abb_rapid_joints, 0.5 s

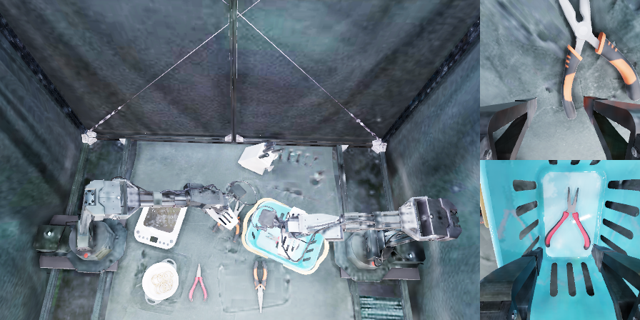R joints -1 -15 35 -3 62 21, 13 -179 129, 5 12 -99, 94 -35 0, 52. L joints 13 25 5 0 62 -35, 92 49 40, 0 3 -100, -68 -73 -2, 51. Camera -241 -26 1255, 43 0 -90, 3 -100 1
T_ROB_R: MoveAbsJ [-0.9,-14.9,35.1,-3.1,61.8,21.3], vmax, fine, tool0;
T_ROB_R: g_MoveTo 51.8;
T_ROB_L: MoveAbsJ [12.8,24.5,4.6,-0.2,62.0,-34.6], vmax, fine, tool0;
T_ROB_L: g_MoveTo 51.2;

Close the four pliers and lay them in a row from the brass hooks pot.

T_ROB_R: MoveAbsJ [-2.0,-8.5,44.8,-6.0,44.4,27.9], vmax, fine, tool0;
T_ROB_R: g_MoveTo 52.4;
T_ROB_L: MoveAbsJ [12.8,24.6,4.3,-0.4,61.7,-34.3], vmax, fine, tool0;
T_ROB_L: g_MoveTo 52.4;
